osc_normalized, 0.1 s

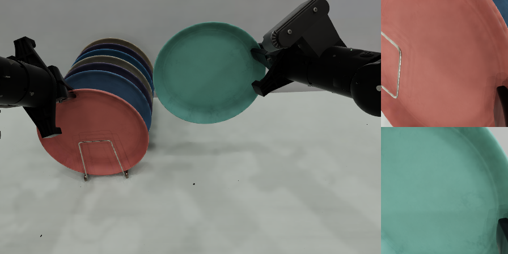R 462 -107 232, 86 48 -18, 51 -76 40, 4. L 413 223 193, 79 -10 -60, 61 28 75, 4. Camera 6 -1 422, 80 3 -60, 1 -100 -4

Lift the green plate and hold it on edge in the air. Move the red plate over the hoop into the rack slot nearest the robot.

[0.000, 0.000, 0.000, 0.005, 0.002, -0.001, 1.00, 0.000, 0.000, 0.000, 0.000, 0.000, 0.000, 1.00]
